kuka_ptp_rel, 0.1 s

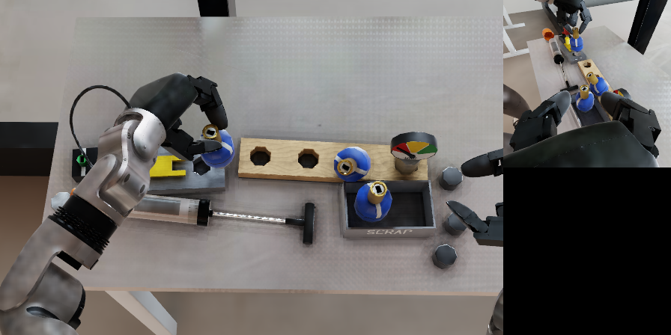R joints -1 -17 -28 -32 -25 49 43, 269 -219 185, 39 82 -42, 90 -43 0, 37, tips -13 59 129, -14 105 127, -47 42 59. L joints -45 35 -39 13 2 32 -13, 365 72 126, -15 -61 -78, 98 -20 -3, 19, tips 5 71 123, 7 97 130, 45 42 56. Camera 8 -4 865, 39 4 -92, 2 -100 -3

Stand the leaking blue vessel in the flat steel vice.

R: GRIP(42.2)
L: PTP_REL {A1 0.23, A2 1.51, A3 0.33, A4 1.76, A5 -0.23, A6 -3.61, A7 -1.17}
L: GRIP(1.4)
